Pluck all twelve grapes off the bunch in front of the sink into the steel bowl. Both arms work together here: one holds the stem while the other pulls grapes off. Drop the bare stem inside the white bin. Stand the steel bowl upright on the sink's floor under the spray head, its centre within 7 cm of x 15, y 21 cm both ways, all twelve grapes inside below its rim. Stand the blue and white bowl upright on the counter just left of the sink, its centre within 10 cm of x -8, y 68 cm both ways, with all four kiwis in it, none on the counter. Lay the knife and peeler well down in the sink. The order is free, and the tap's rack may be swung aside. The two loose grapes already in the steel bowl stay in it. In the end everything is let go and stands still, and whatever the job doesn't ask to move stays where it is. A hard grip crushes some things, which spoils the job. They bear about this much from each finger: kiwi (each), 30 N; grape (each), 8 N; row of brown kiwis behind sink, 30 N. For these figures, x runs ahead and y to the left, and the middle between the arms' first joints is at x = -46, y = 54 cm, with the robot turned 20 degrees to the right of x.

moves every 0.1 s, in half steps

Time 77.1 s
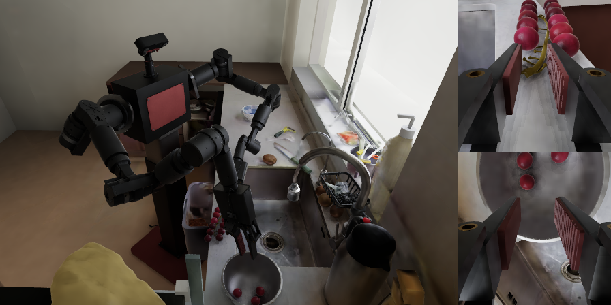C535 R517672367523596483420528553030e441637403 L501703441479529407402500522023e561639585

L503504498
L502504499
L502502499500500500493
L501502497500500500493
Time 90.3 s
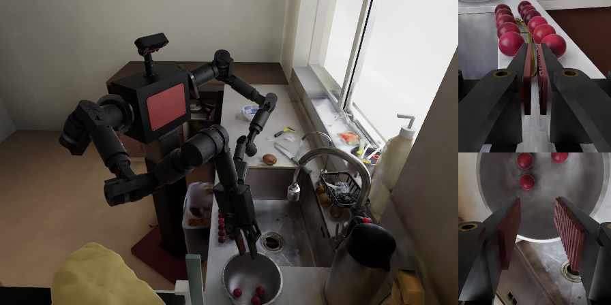C535 R517672367523596483420528553031e441637403 L501702442480528406402500521005e559654594

L491500504
L492502503
L492502503
L494500502
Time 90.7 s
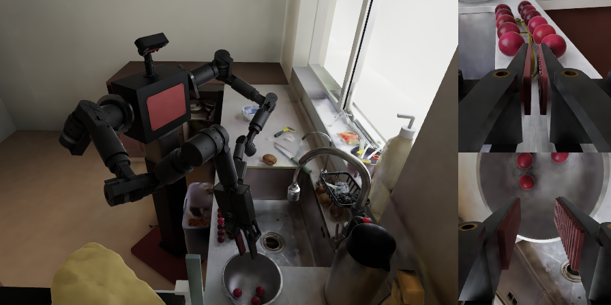C535 R517672367523596483420528553031e441637403 L500702442480528406402500521005e560654594

L497500502
L497502502
L496500501
L496500501
hold
R493516522503496505500e498506501
R474556578509486513500e489534502
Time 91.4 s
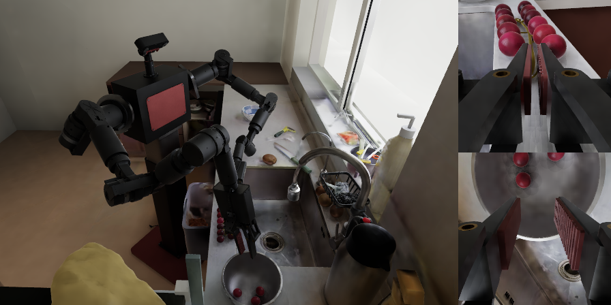C535 R516674371521597485419526552031e440639403 L500702442480528406402500521005e560654594

R442598639516472523500e476566504
R407622670518464534500e466582506
R392612658516466535500e464576508
R415576606511476524500e473554506
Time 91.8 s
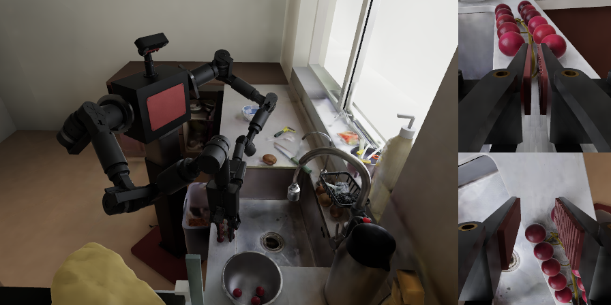C535 R499694401502600499406502535031e435651404 L500702442480528406402500521005e560654594

R460534544505488511500e485526503
R492508510
hold
hold
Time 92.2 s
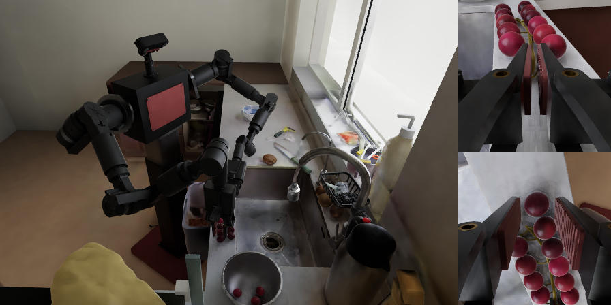C535 R496697404499600501405499532031e433654405 L500702442480528406402500521005e560654594

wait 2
R500508500
R500516500
R500518500
R499518498
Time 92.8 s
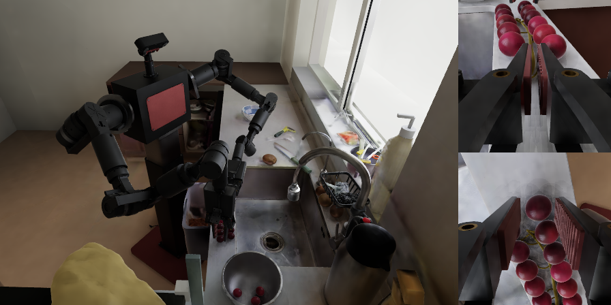C535 R496699404499600500405499532031e433655405 L500702442480528406402500521005e560654594

R500522500500500500496
R500522500
R498518501
R500510500500500500492
